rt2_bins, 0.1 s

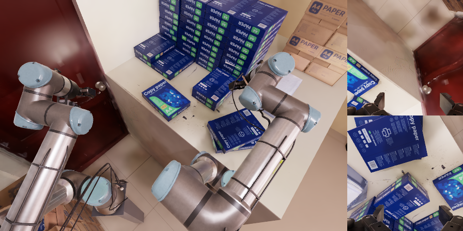R 385 -365 434, 47 2 -88, -5 100 0, 88. L 368 366 431, 48 -1 -88, 0 100 -1, 88. Camera -190 -11 1082, 56 -4 -83, -5 -100 1

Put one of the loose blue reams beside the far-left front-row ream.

0 141 127 122 123 132 146 0 128 128 128 128 128 128 0
